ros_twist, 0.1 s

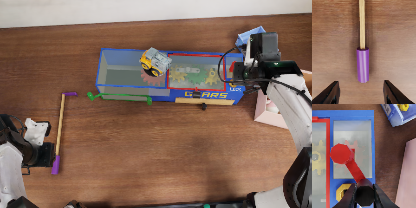R 405 -263 158, 47 -7 -88, -13 -99 1, 18. L 190 365 89, 10 -1 -99, -3 -100 1, 46. Camera 28 23 885, 37 -1 -93, -5 -100 -1

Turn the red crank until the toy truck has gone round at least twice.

right_twist: {linear: {x: -0.001, y: -0.004, z: -0.001}, angular: {x: 0.00, y: 0.00, z: 0.00}}
right_gripper: {position: 0.014}
left_twist: {linear: {x: 0.000, y: 0.000, z: 0.000}, angular: {x: 0.00, y: 0.00, z: 0.00}}
left_gripper: {position: 0.046}
